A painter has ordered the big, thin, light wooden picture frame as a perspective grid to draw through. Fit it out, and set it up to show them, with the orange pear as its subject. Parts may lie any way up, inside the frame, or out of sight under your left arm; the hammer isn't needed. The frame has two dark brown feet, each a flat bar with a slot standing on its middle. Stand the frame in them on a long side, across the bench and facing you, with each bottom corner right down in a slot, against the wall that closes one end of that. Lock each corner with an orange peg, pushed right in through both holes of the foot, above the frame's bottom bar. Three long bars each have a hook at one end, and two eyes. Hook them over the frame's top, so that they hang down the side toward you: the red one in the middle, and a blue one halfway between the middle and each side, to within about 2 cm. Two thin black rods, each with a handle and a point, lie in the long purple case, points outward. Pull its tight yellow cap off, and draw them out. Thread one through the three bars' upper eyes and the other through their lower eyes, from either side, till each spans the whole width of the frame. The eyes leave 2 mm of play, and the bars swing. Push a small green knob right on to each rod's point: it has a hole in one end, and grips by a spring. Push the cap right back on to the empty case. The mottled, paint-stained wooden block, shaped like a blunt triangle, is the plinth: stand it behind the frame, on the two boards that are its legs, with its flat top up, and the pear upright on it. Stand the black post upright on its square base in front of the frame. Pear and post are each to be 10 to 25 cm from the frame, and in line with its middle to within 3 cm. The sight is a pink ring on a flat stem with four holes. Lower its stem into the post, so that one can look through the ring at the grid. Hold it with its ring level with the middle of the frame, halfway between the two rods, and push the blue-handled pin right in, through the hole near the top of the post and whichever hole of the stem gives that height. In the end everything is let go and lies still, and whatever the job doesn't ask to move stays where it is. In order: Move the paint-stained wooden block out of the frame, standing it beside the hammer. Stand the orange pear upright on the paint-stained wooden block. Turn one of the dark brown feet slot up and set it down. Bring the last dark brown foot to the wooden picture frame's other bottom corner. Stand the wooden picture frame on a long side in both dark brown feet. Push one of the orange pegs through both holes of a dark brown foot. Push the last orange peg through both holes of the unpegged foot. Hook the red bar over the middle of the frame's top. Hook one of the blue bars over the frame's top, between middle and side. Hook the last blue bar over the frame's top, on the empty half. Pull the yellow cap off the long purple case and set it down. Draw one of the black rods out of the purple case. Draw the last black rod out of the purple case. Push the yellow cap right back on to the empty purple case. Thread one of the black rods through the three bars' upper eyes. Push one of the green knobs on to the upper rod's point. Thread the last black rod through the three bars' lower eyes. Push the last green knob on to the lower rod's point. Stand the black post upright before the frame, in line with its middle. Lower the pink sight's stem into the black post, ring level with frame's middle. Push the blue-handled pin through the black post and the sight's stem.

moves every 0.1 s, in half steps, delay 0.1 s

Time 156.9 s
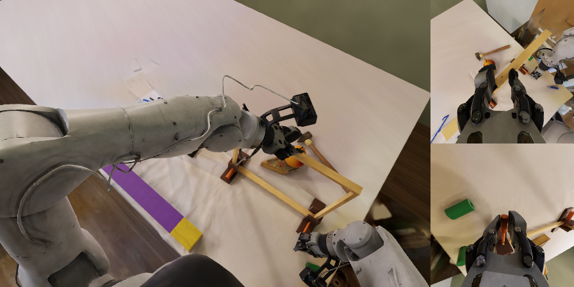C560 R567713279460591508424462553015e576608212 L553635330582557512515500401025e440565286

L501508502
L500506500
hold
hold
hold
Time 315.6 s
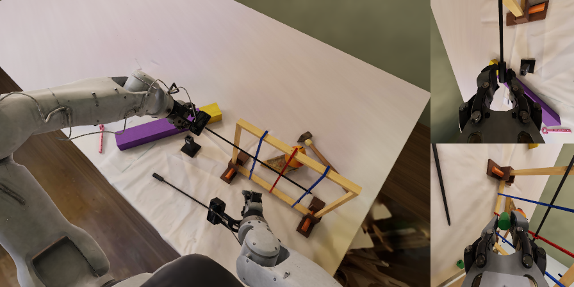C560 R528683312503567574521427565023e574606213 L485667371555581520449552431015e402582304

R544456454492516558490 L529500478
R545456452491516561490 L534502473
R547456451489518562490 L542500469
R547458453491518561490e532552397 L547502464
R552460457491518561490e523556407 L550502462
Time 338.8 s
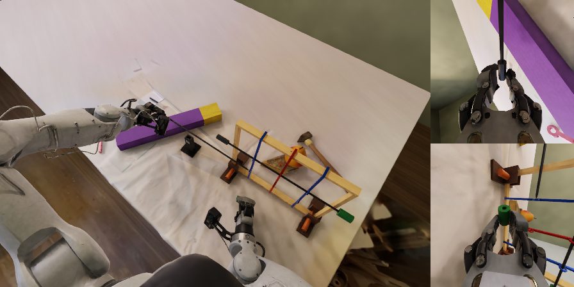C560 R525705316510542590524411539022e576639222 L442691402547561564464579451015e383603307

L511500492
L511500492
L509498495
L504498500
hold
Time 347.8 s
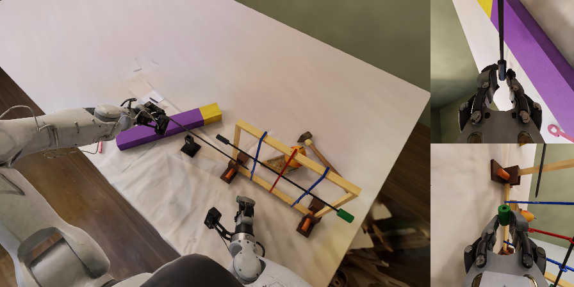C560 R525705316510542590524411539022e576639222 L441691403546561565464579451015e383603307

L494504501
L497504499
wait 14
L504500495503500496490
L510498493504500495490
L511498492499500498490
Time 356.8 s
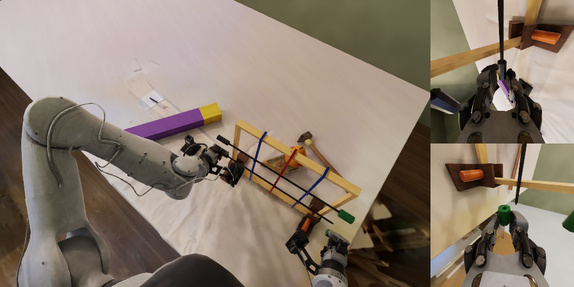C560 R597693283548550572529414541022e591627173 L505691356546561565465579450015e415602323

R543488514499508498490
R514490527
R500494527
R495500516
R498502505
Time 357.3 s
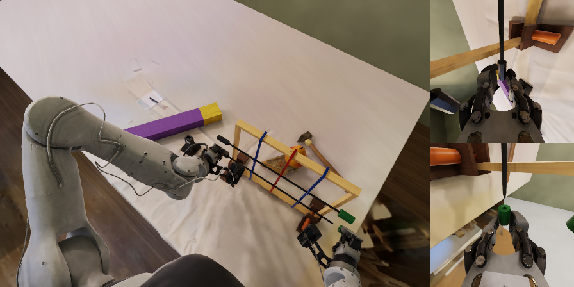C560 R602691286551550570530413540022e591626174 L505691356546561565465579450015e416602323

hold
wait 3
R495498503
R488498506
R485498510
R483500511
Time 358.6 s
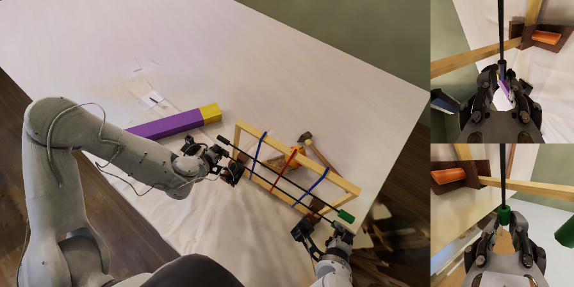C560 R597691290551550570530413540022e591626180 L505691357546561565465579450015e416602323

R485500510
R485500510
R487500509
R487500509
R485500510
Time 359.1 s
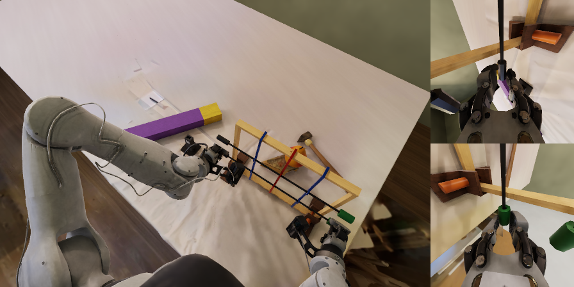C560 R594691292551550570530413540022e591626183 L505691357546561565465579450015e416602323

R489500508
R491500505
R491500505
R491500505
R493500504
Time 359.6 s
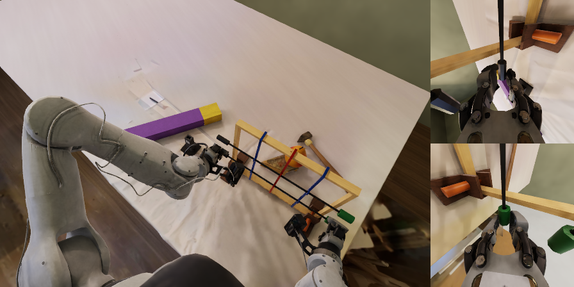C560 R594691293552550569530414540022e590626185 L505691357546561565465579450015e416602323

R492500502
R492498502
R492498502
R493500504
R493500504
R493498504
R495498503
R495498503
R495498503
R495498503
R495498503500498500517 L502500499500500500529
R495498503500498500517 L502500499500500500529
R498498501500500500515 L500500500500500500524
R505500497 L496502502500500500506
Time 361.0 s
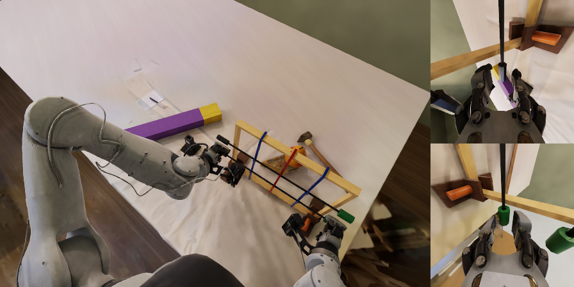C560 R592691294550550570530414541036e590626185 L505691356546561564464579450040e416602323

R505500497
R504500498
R504500498
R495492487 L490490489
R484482474 L484478479
R463464451 L472460460
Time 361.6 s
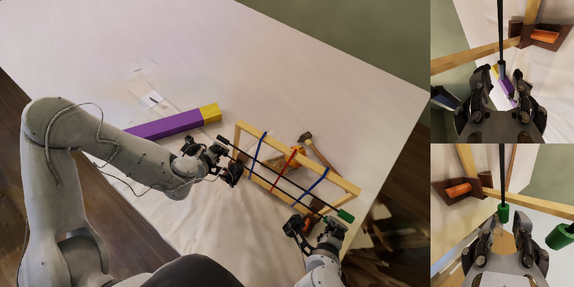C560 R591690291551550570530414540038e590626181 L503690354546561565464579450043e412602322

R451452433502500504500 L459446447497498499500
R462446418509514534500 L445454468480472488500
R478442410515528560500 L436468498466448477500
R500438428523536569500 L443484525459438474500
R512450442525538573500 L454498537458438472500
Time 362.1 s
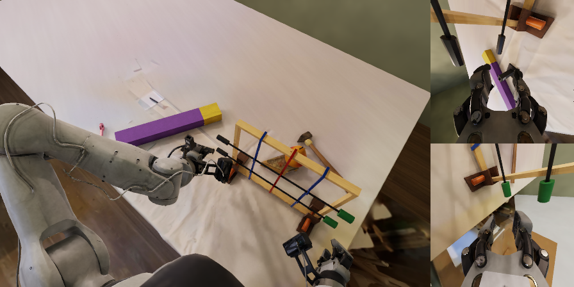C560 R583679271542563566565429526038e588626160 L489683349533572562492567426043e398604318

R523458449523538574500 L460506553460436471500
R527460452523538574500 L461514554458434472500
R531462455522538568500 L462516556457434473500
R530466457520536564500 L462518556458436475500
R524474467514528549500 L463522558460438476500
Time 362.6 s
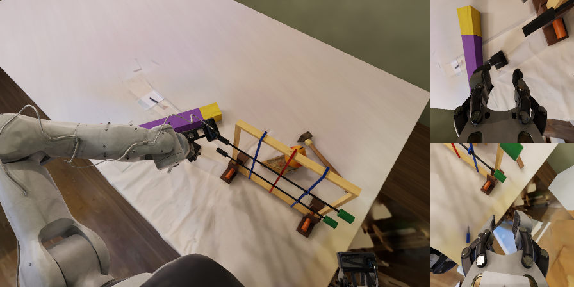C560 R587672260520571567597479493038e581633141 L479686360520586547546534418043e392611317

R521478475511520535500 L464526557463440477500
R510488488507510517500 L467534553469450480500
R507494496 L472542551474458484500
L485548535485474492500
L497550524496490497500
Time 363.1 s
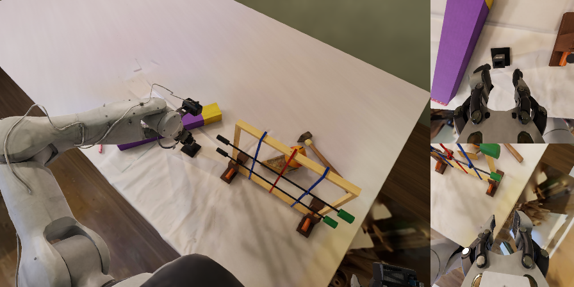C560 R590669256513571570598501481038e577637135 L472695372520594529581501442043e392615318

L505540509
L503530505
L504514503
L501504502
hold
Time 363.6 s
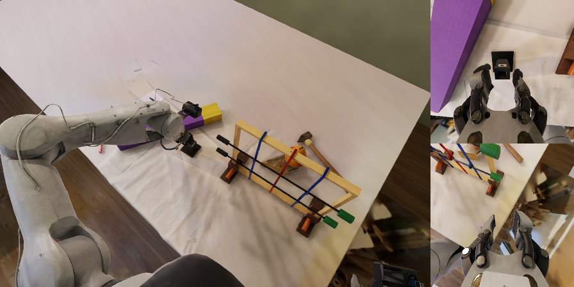C560 R590668256513570570598501481038e577637135 L472702374519594528583500444043e395616320

hold
L505512504
L505524506
L505536506
L505538506
L503534505
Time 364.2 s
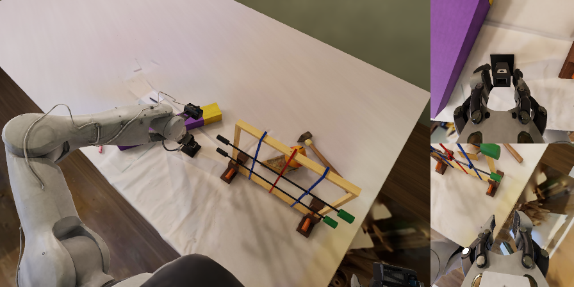C560 R590668256513570570598501481038e577637135 L473708375520594529583500444043e397617322

L503528505
L505520504
L504516503
L501508502
hold
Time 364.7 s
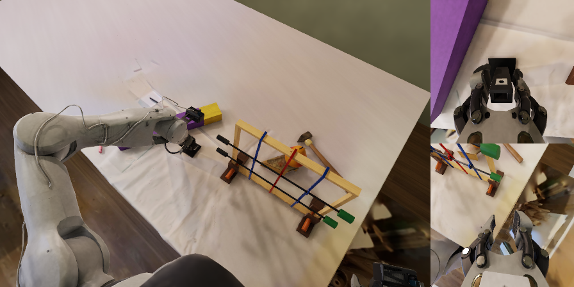C560 R590668256513570570598501481038e577637135 L474713376519594528583500444043e400618323

hold
hold
L501500502500500500460
L501500502500500500460
L502500499500500500469
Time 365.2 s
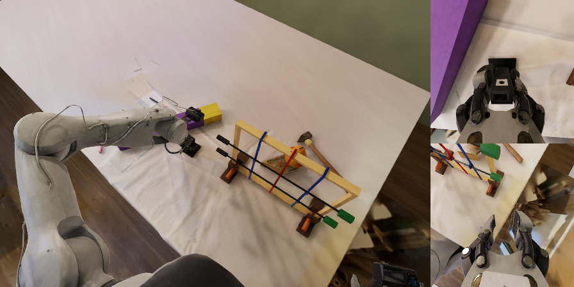C560 R590668256513570570598500481038e577637135 L474713376519594528583500444030e400618323

L502500499500500500470
L502500499500500500470
hold
L500482500
L500466500
L513448477494492492490
L525440449484484486490
L541444415475476477490
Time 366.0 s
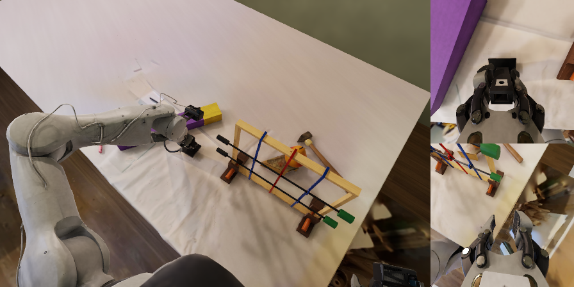C560 R590668256513570570598500481038e577637135 L476705370521595523586493449030e396618321

L552452396469470471490
L554464384464468469490
L553468385464466469490
L553474385467468472490
L554478384468472474490
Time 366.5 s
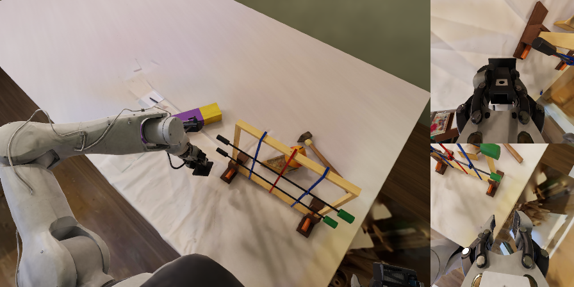C560 R590668256513570570598500481038e577637135 L489696342542591503590458486030e390621319

L559482384475480479490
L561486387484488486490
L570494389499504498490
L580500395512516505490
L585508413530536518490
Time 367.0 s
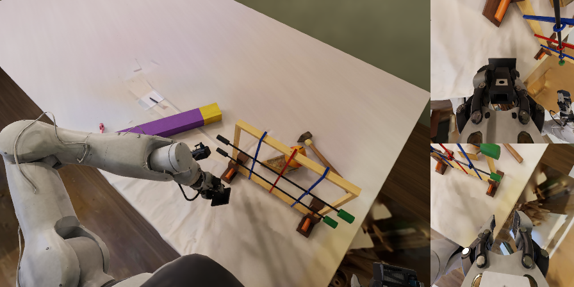C560 R590668256513570570598500481038e577637135 L506694314550587498587450496030e401618321

L584516431543548531490e700410529
L581518451547550534490e710402496
L569520468551548532490
L560526477543540527490
L555530476537536523490e646456435
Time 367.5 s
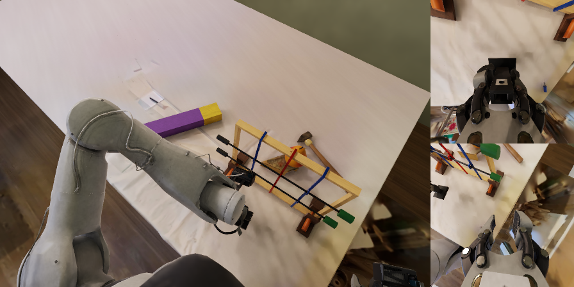C560 R590668256513570570598500481038e577637135 L523699302528595516586483451030e440603323

L536538483524524515490e606466440
L521542498515512508490
L505536506506504503490
L503528501e528488476
L500514504e519480476
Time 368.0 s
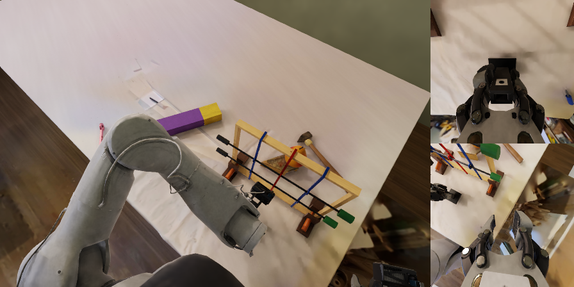C560 R590668256513570570598500481038e577637135 L529710298522594525578498437030e461600314

L500500509
L502496508
L504498503
L504498503
L502498504
L502498504
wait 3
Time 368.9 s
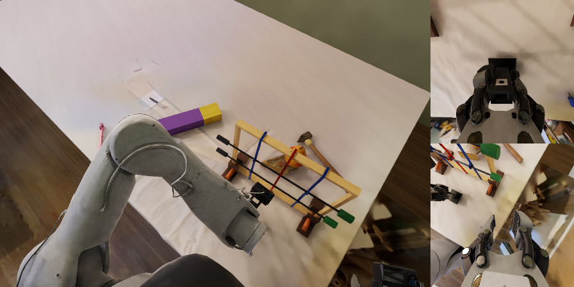C560 R590668256513570570598500481038e577637135 L529710299522594526578499437030e464597311

hold
L500506500500498500490
L499512503502498499490
L497516499e522484473
L496516497e525476466
L497506504
L499504503
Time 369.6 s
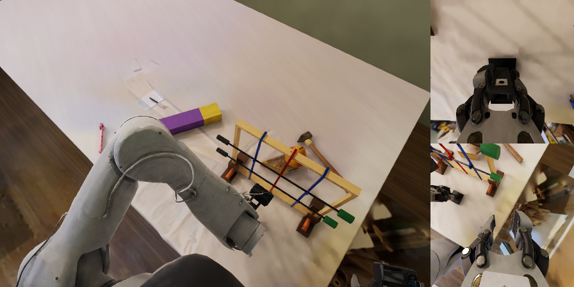C560 R590668256513570570598500481038e577637135 L529712299522594527578499438030e466595307

Le510492486
Le509492486
hold
hold
hold
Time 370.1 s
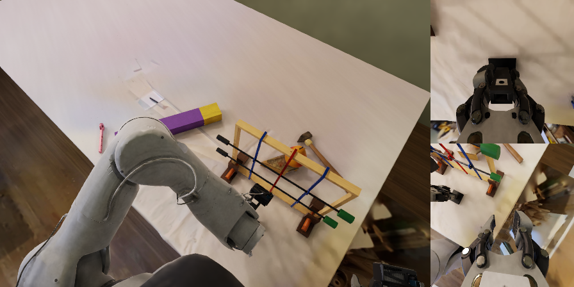C560 R590668256513570570598500481038e577637135 L529713299522594527578500438030e468594306

hold
hold
L500500500500498500516
L500500500500498500516
L500500500500500500515
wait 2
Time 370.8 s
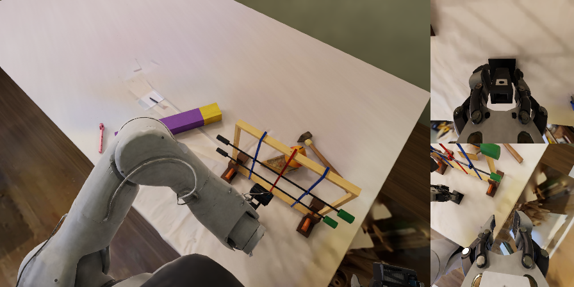C560 R590668256513570570598500481038e577637135 L529712299522594527579499438046e467593305

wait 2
L495482496
L492464493
L492428489
L487402484498500501500e455420458
L486376490492496502500e435408448
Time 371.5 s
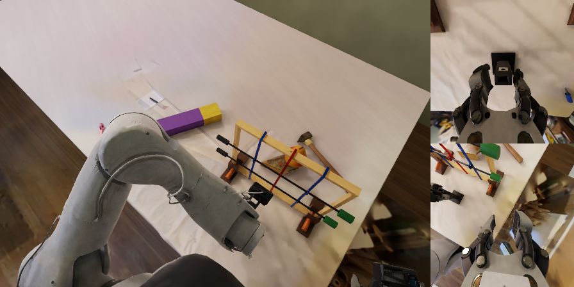C560 R590668256513570570598500481038e577637135 L527703297521594526579500439046e462587304

L485362501488490504500
L482356509483484507500
L485356510477484508500e423448466
L481360515474480507500e434456460
L474362527475476508500
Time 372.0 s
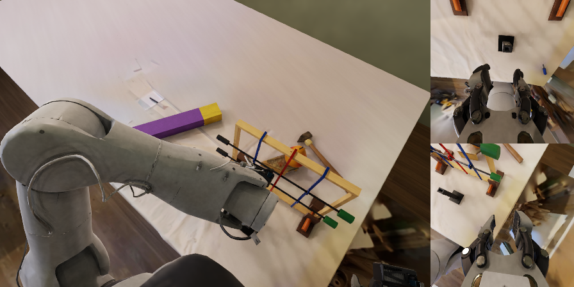C560 R590668256513570570598500481038e577637135 L519667295509599508586497449046e443570294

L445384542474472511500
L424404553476470510500e442478472
L402436563481468512500e442478467
L389454574487470514500
L384478572488470511500
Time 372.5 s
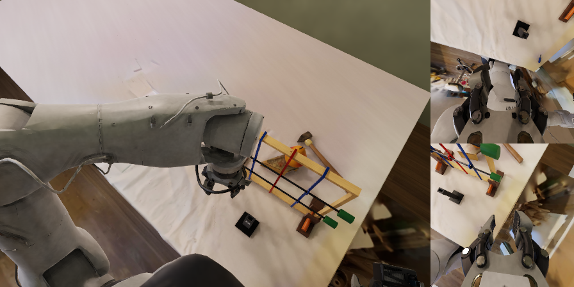C560 R590668256513570570598500481038e577637135 L501647306497599490595499469046e430565288

L383490570489470510500
L380504567490472512500e466494482
L382510568492474511500e478494480
L379516570495474512500
L380520567495474512500
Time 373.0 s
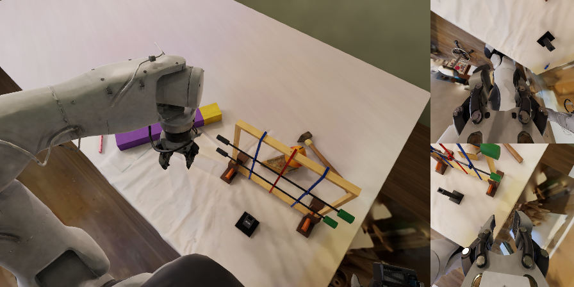C560 R590668256513570570598500481038e577637135 L471647323490598480599508492046e420565286

L381522567497474511500
L384524567496476509500e498506510
L385528569497478508500e503506514
L381532571501478511500
L384536572504482507500
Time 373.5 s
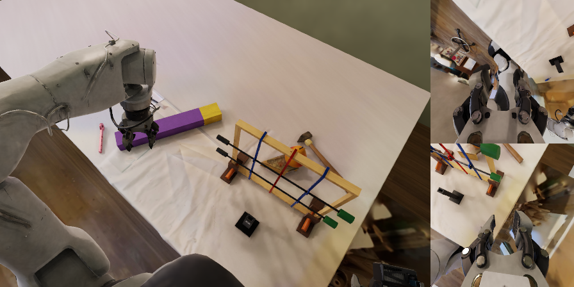C560 R590668256513570570598500481038e577637135 L439653342486596476598518513046e415568291

L387540573503484505500
L389544574506486503500
L390546575509488504500e485532540
L395550575513492502500e481534537
L395556575516494501500
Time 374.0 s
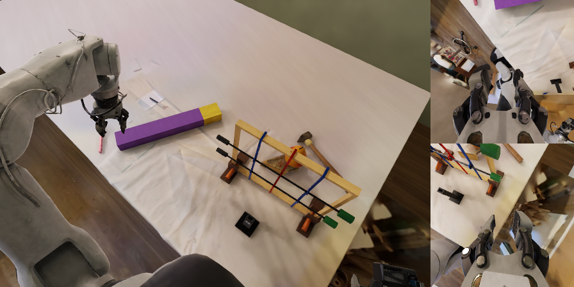C560 R590668256513570570598500481038e577637135 L411664362485597482595519523046e408576300

L402564576520498499500
L407568578523502497500
L414574577529508494500
L415580576530510493500
L423580572529510491500
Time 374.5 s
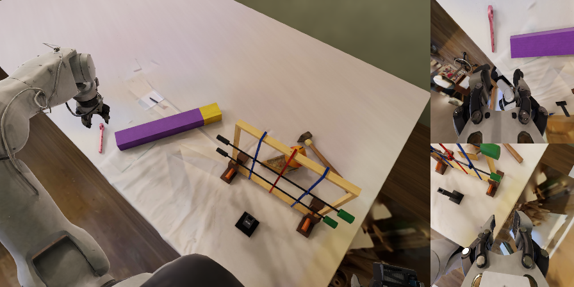C560 R590668256514570570598500481038e577637135 L388682382488599506597510521046e397588306

L426580570528510492500
L438574559521508493500
L448572547518504495500
L469566532510502497500
L486562516
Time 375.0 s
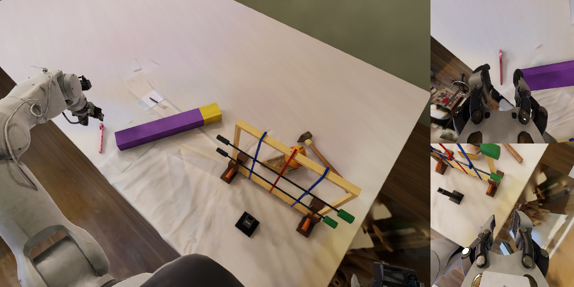C560 R590668256514570570598500481038e577637135 L374700396494597524599502516046e388602310

L497546511
L498534505e488530504
L497516504e490516498
L500506500
hold
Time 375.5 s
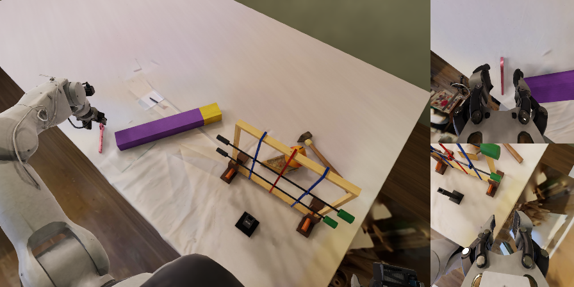C560 R590668256514570570598500481038e577637135 L374706398494597524599502516046e386609312

hold
hold
L499514503502500499478
L498528505502500499478
L497540504500500500486
L498540505
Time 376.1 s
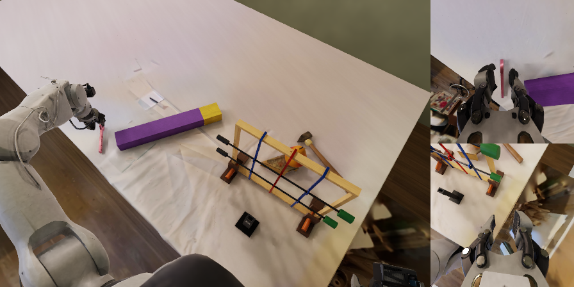C560 R590668256514570570598500481038e577637135 L374710398495597525599501516025e385612313

L497536504
L496530505
L496522502
L496518502
L498510501
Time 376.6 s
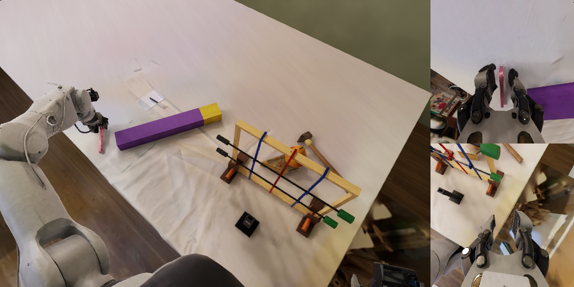C560 R590668256514570570598500481038e577637135 L374717400494597525599502516025e386618315

L498504501
hold
hold
hold
hold
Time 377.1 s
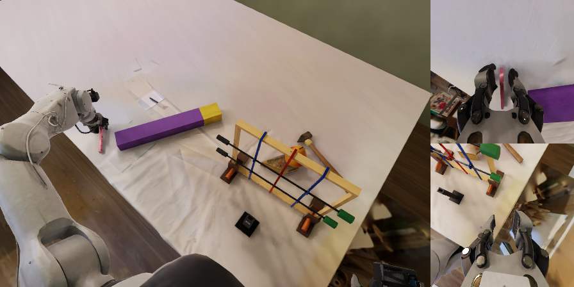C560 R590668256514570570598500481038e577637135 L374718400494597525599502516025e386618315

L500500500503500501475
L499500498503500501475
L501502497500500500487
L500500500500500500493
L499500498500500500493
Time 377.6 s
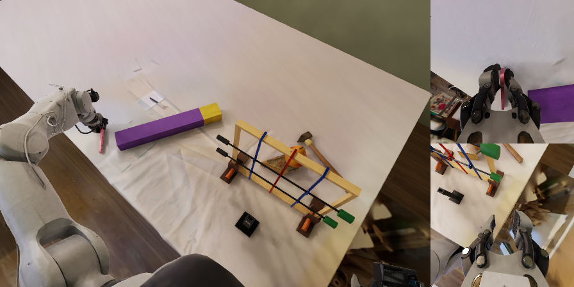C560 R590668256514570570598500481038e577637135 L374718400494596526599502516007e385618315

L499500498500500500493
L500482500
L500464500
L518432500505512504493
L534412496506524508493
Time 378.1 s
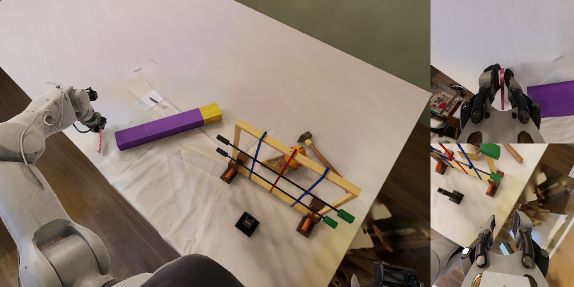C560 R590668256514570570598500481038e577637135 L374714399494596526599502514007e385614313

L569420484515548515493
L592440472521566523493
L608464452518574522493
L610472452517576523493
L614472445515572515493
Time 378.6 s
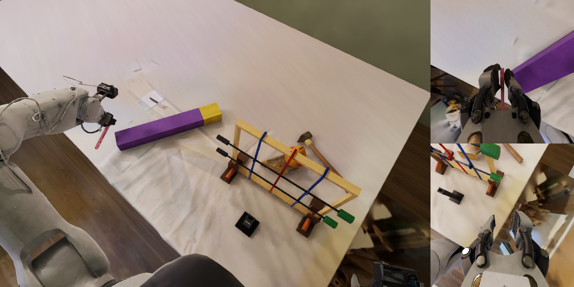C560 R590668256514570570598500481038e577637135 L396698393497589545588523460007e390591304

L619470442512568505493e510450459
L618468436507562496493e500462457
L620464435503556489493
L615460435502552486493
L614460434500552482493
